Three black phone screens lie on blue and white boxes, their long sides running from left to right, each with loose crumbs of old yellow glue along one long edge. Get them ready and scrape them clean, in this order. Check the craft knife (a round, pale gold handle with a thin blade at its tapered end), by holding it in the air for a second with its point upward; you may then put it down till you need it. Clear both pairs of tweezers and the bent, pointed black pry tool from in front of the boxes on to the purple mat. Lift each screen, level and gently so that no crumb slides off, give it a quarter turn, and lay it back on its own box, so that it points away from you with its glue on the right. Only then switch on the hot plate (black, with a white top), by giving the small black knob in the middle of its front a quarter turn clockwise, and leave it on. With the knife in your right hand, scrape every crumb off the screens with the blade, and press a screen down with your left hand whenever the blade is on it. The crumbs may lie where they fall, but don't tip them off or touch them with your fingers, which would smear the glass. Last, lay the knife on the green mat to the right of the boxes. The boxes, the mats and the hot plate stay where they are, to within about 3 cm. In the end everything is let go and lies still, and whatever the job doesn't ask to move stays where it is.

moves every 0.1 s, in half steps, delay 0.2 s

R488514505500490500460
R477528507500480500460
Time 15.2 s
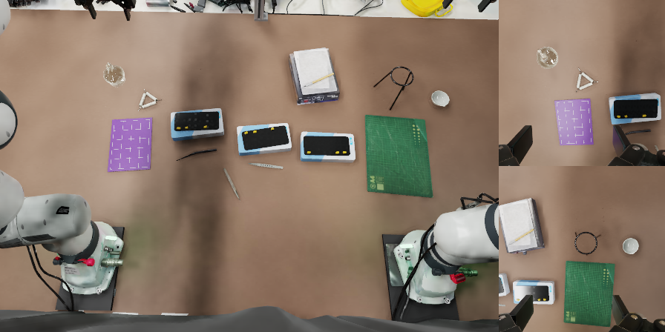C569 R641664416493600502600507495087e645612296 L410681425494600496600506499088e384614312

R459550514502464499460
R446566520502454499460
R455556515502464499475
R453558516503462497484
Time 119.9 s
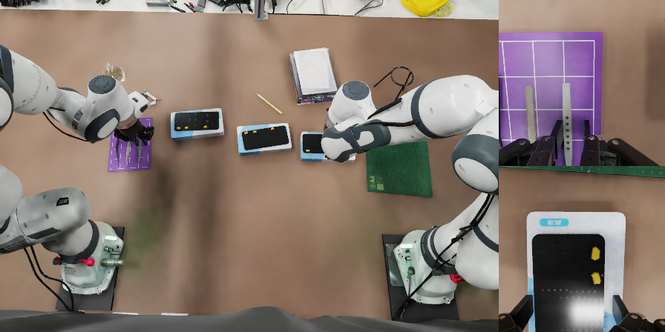C569 R575775371500600500497500400087e614621305 L408777376500600500600500506026e379616319

R502500499500500500495
R502500499500500500485
R502502499499500498488
R502504499499500498489
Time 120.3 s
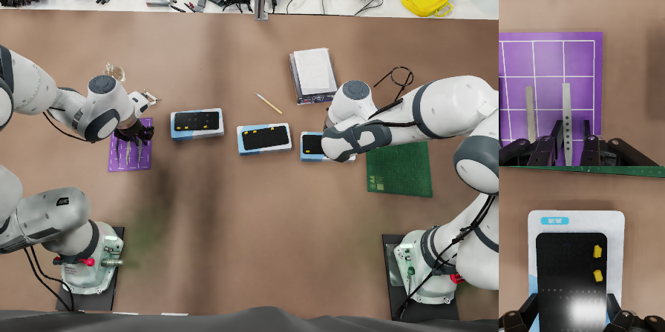C569 R575774371500600501498501400077e614620304 L408777376500600500600500506026e379616319

R504508499499500498492
R503506500499500498492
R500506503500500500492
R500504503
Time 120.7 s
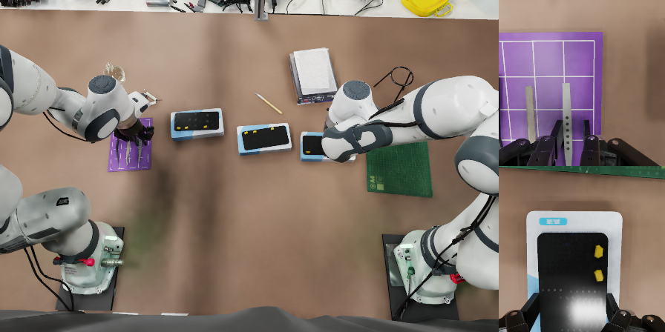C569 R575774370500600500498500400074e614620304 L408777376500600500600500506026e379616319

R500504503
R500504503
R500504503
R500504503
R500504503
R500504503
R500504503
R500504503
R500504503
R500504503
R500504503
R500490503
R500478503
R500464503
R500450503
R498442501500494500490 L500474500
R497436500500486500490 L500448500
R496442495500476500490 L504420499501502502540
R498450494500466500490 L500398500504506505540
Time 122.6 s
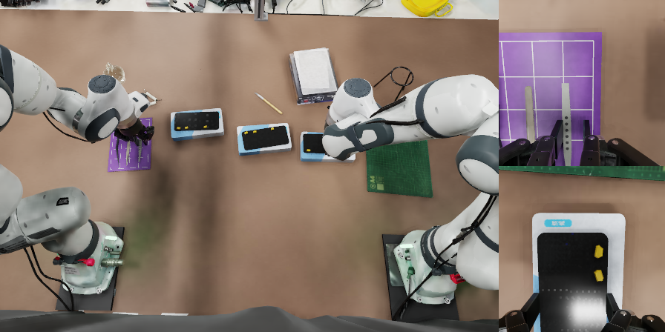C569 R575772371500600500498500400074e615620304 L409777376501600499600499507026e380616318

R500460494499470498490 L487410498506506508540
R502466496500468497490 L507426496508514509540
R503468497500466497490 L535448494508522509538
R502468499502464499490 L556464489504528507526
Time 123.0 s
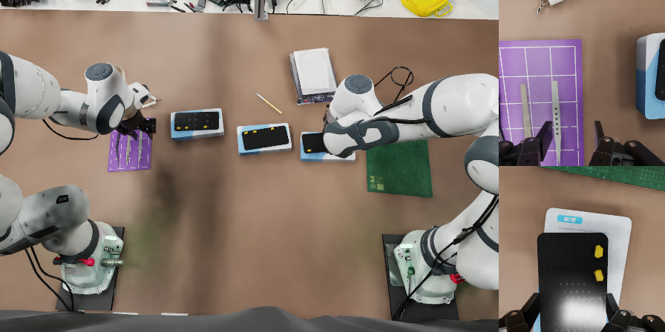C569 R574769371499600500512500401074e617619303 L412765378503600498600497503062e386612307

R500468500500462500490 L576474490501532504513
R500468500500460500490 L583478495501534502500
R498468501500460500490 L581480502501534502500
R498468501500460500490 L582486504501536502500
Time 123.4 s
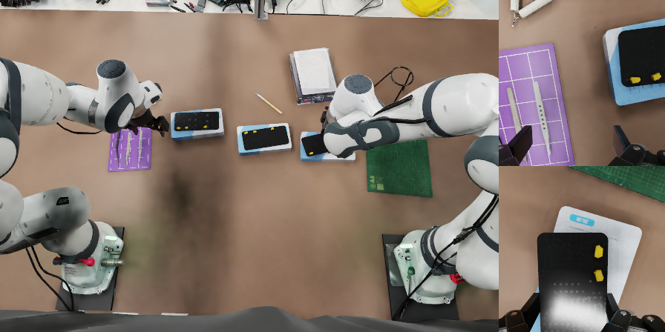C569 R575769372499600500527500404074e617619303 L422761376501600500599499490088e390611301

R497468500502460499490 L585492504500538503500
R497468500502460499490 L588496504498536501500
R498468501502460499490 L592500503497536500500
R498468501502460499490 L596502502497534500500
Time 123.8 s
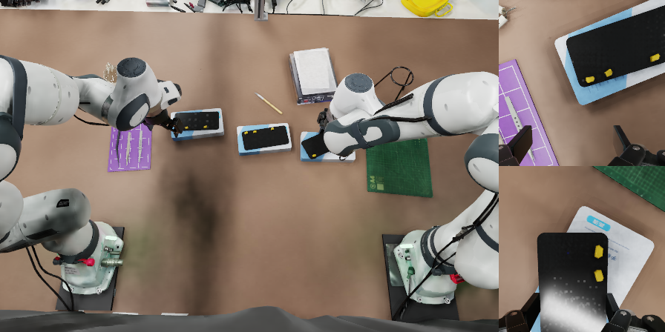C569 R574769372499600500547500412074e618619304 L437758377500600501595501469088e391612303

R500470503502460499490 L595502503497532500500
R500470503500460497490 L598502504497532500500
R498470504500460497490 L600502504497534500500
R498470504500460497490 L596502505497532500500
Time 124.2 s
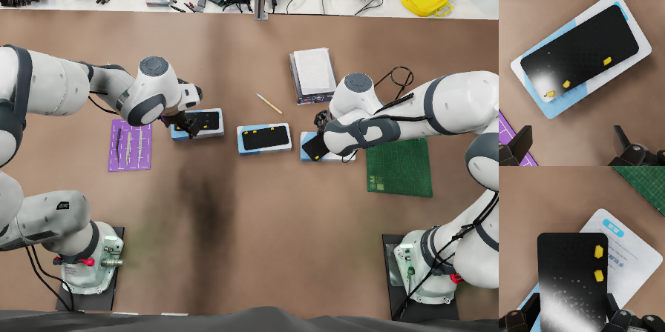C569 R574769372499600500561501421074e618619304 L449758377500600501588501453088e390614310

R500470506502460499490 L597504506497532500500
R501472504502460499490 L599506508498532501500
R501472504500460497490 L594506509500532500500
R501474504500460497490 L597508509500532500500
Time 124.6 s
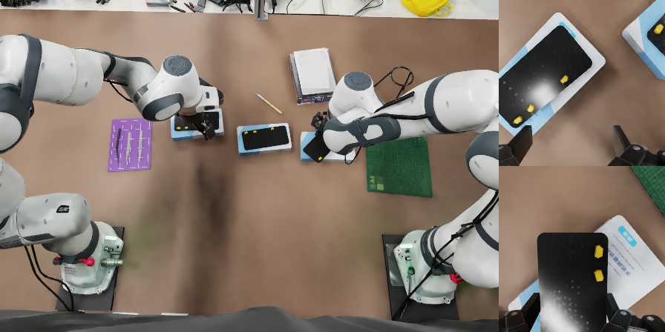C569 R573769373498600499575501433074e618619304 L463757377500600500578500437088e391617319

R500472506500460497490 L598508511500534500500
R500474506503460497490 L595508513500534500500
R500474506503460497490 L597508515500536500500
R500476506503460497490 L598510516500538500500
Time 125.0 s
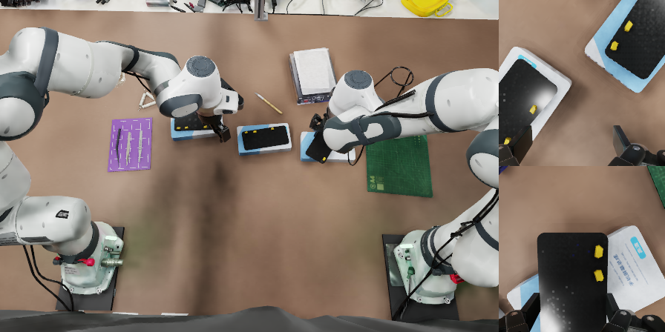C569 R573768373498600499587501451074e619619305 L479758376500600500565500424088e395623329

R501476507503460497490 L597510515500538500500
R499476508502460496490 L600510515500538500500
R501476510502460496490 L602510515500538500500
R499476508502460496490 L602510518500536500500
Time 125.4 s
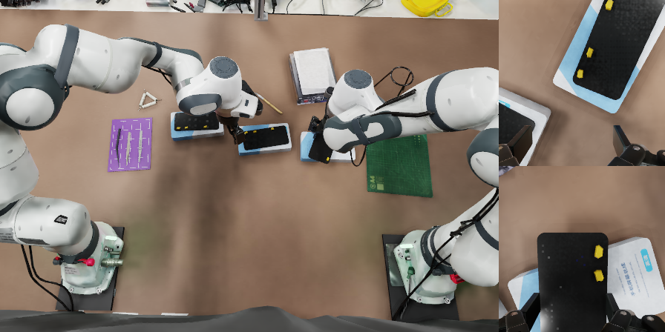C569 R573768373498600499594502465074e619619305 L491760376500600500551500414088e400629335

R501478507502464496490 L603510520502536499500
R502480509502468496490 L605510518502538499500
R502480509502470496490 L603510520502536499500
R501488510502474496490 L589524519502532499500
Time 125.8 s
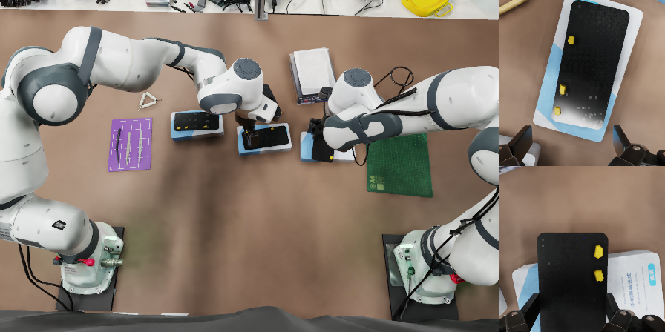C569 R572768374498600499598502483074e619619306 L505762376499600499535500406088e407637341

R499496511502478496490 L575532520502526499500
R499498511502484496490 L554530520502518499500
R497508515502488496490 L534526518502510499500
R494516518502492496490 L521520519503506497500
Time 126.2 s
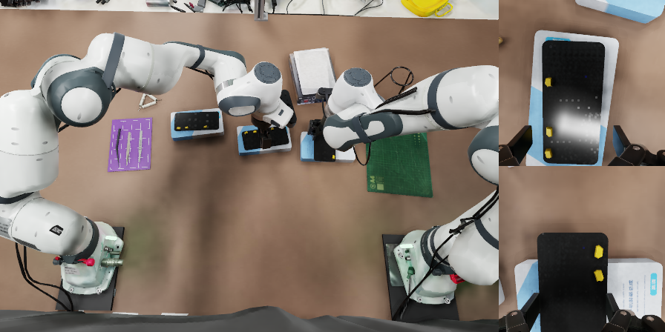C569 R572768374498600498600502493074e619619306 L517767377499600499520499402088e415646344

R491520521503494497490 L511506519
R491520521503496497490 L510494518
R491514518 L511484517
R492508515 L513482515505502496500
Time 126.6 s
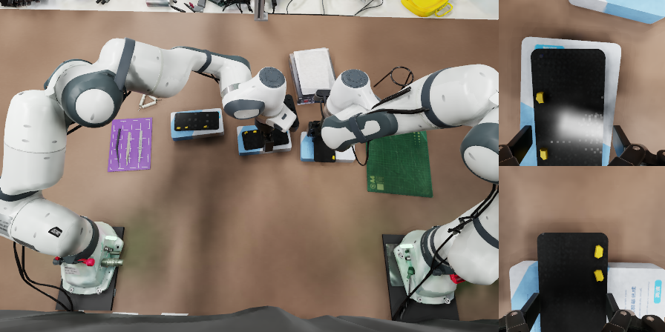C569 R572771375499600498600501496074e618621309 L518773377498600498517499402088e418651346

R490504513 L513482515505502496500
R493504511 L512484511
R498504504 L508488503
R503504500 L504492499
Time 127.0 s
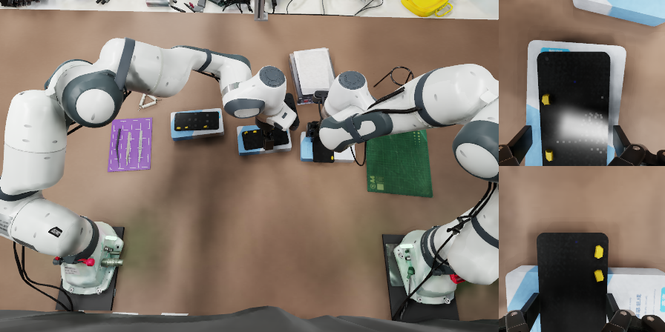C569 R572774376499600498600501496074e616622310 L519772379499600500517500401088e418651346

R505504496 L500496497
R505504496
R505504496
R505504496504496499514 L497498500
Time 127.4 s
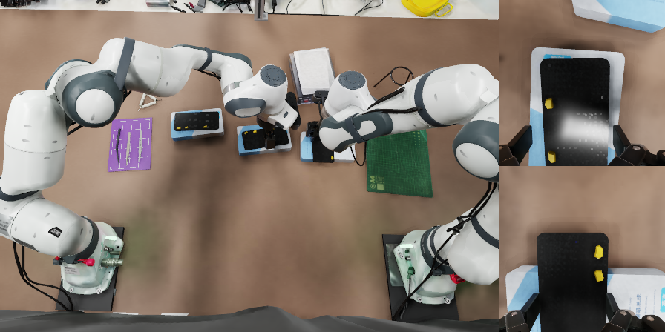C569 R572774376499600498600501496074e616622310 L520771379500600500516501401088e418651346

R505504496504496499513 L497498500
R505504496504496499513 L497498500
R505502496 L497498500
R503496497 L497498500
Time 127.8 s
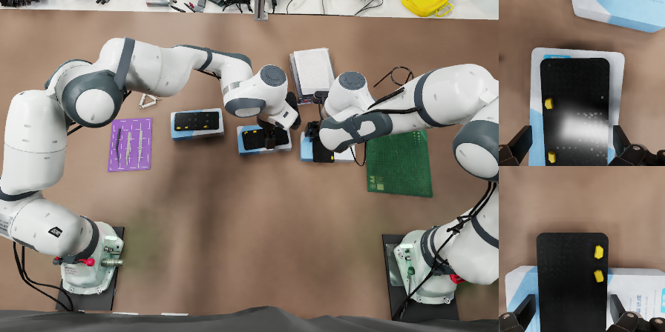C569 R572774375499600498600501497085e616622310 L520771379500600500516501401088e418651346

R503494497 L497498500
R503494497
R503494497
R503494497 L496500498
R503494497 L496500498
R503494497 L497500497
R503494497 L497500497
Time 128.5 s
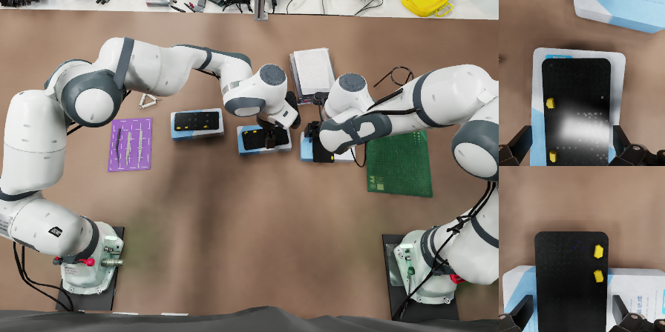C569 R572775375499600499600501497088e616622311 L520770379500600500517500401088e418651346

R503494497
R503494497
R503494497
R503494497
R503494497
R503494497
R503494497
R503494497
R503494497
R503494497 L504506502
R503494497 L508510501
R503494497 L511510501
R503494497 L514516501
R503494497 L518520503
R503494497 L518520503
R503494497 L520522502
R503494497 L520524502
R503494497 L520526504
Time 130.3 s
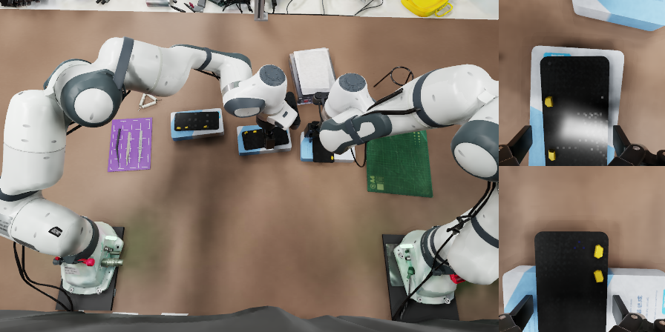C569 R572775375499600499600501497088e616622311 L520770379500600500516500401088e417651346

R503494497 L520528504
R503494497 L521528506
R503494497 L519528507
R503494497 L519528507
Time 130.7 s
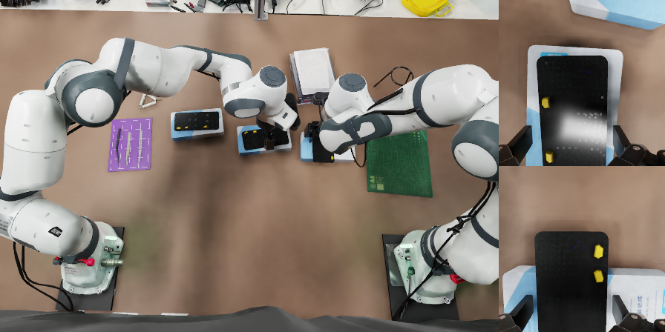C569 R572775375499600499600501497088e616622311 L520771378499600500516500401088e418652346

R503494497 L521528509
R503494497 L521528509
R503494497 L521528509
R503494497 L521528509
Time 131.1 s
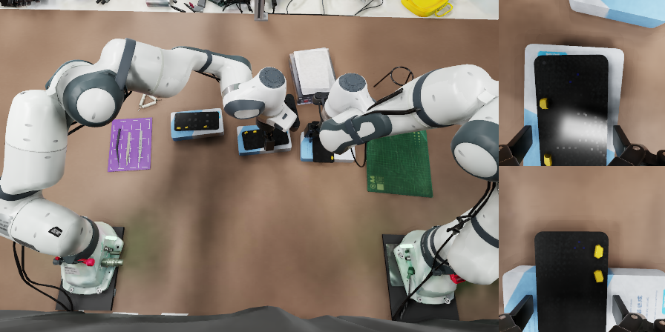C569 R572775375499600499600501497088e616622311 L520773378500600500516500401088e418652347

R503494497 L521526509
R503494497 L521526509
R503494497 L521528509
R503494497 L521528509
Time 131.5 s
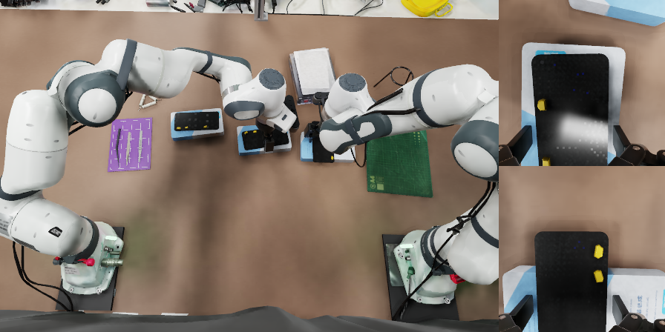C569 R572775375499600499600501497088e616622311 L520774378500600500516500401088e418653347

R503494497 L521530509
R503494497 L522532507
R503494497 L522536507
R503494497 L522538507
R503494497 L519540507
R503494497 L500500500500500500500
R503494497
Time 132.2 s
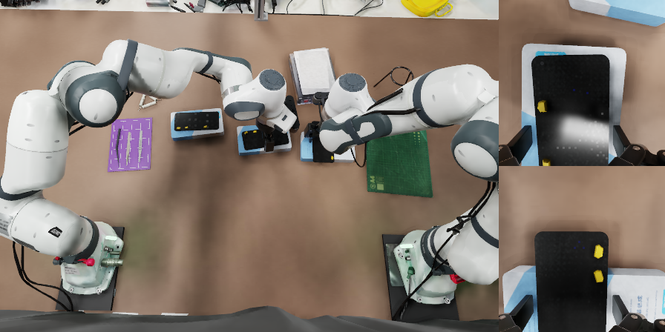C569 R572775375499600499600501497088e616622311 L520774378500600500515500401088e418653347

R503494497
R503494497
R503494497 L500498500500500500494
R503494497 L500498500500500500494
R503494497 L500496500500500500489
R503494497 L497500500500500500495
R503494497 L497502500498500501485
R503494497 L497502500498500501489
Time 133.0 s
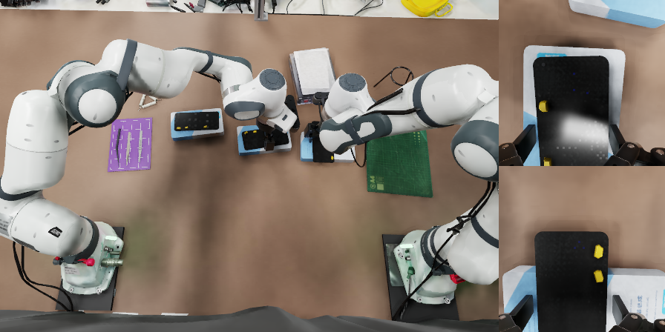C569 R572775375499600499600501497088e616622311 L520774378500600501515501401080e418652347

R503494497 L497504500498500501489
R503494497 L497506500498500501492
R503494497 L498506501498500501492
R503494497 L498506501498500501492
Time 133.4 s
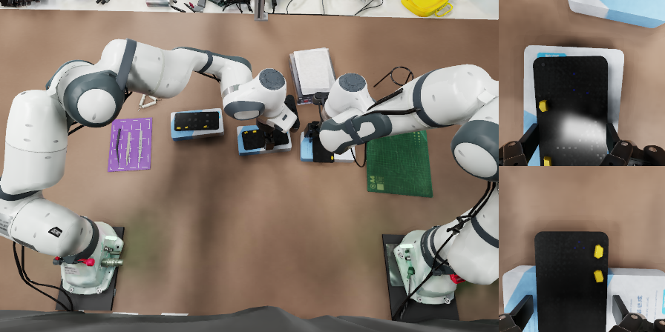C569 R572775375499600499600501497087e616622310 L520773378499600501515501401074e418652347

R503494497 L498506501
R503494497 L498504501
R503494497 L498504501
R503494497 L498504501
R503494497 L498504501
R503494497 L498504501
R503494497 L500504500
R503494497 L500504500
R503494497 L500504500
R503494497 L500504500
R503494497 L500504500
R503494497 L502504499
R503476497 L502490499
R503458497 L502478499
R503438497 L502464499
R503416497 L503450497
R505400496 L507442496500506497490
R508392494 L509438495500512497490
R510396494 L510448494500522497490
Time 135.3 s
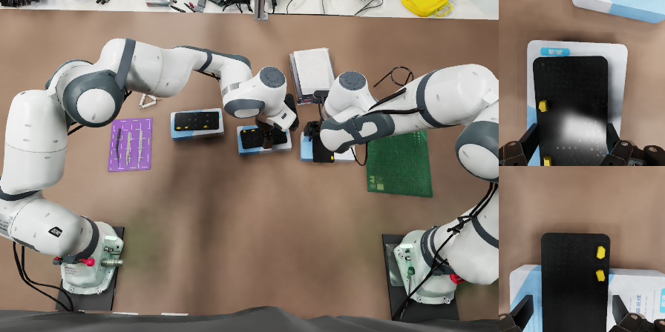C569 R571771376499600500600501499087e617621309 L519772379498600500515500401074e418652346

R512404492 L509460492499530496490
R513428491 L509470492499540496490
R513448491 L509476492499546496490
R516464491 L509478492499550496490
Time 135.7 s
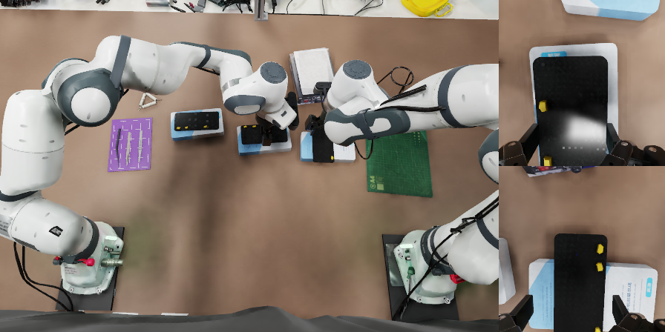C569 R570761376498600499600502499087e622617304 L519768380498600501503501400074e417650346

R516472491 L509480492500552497490
R516474491 L510484494500554497490
R515474493 L512486495502554496490
R512474492 L513490497502554496490
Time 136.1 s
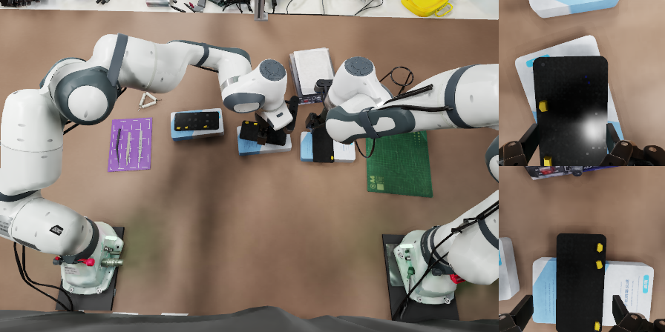C569 R571758376498600499600502499087e624616302 L518766379498600499474499403074e415650347

R506478492 L514490498502554496490
R503486492 L514490498502554496490
R500496494 L516490500502554493490
R497502497 L517488501502554493490
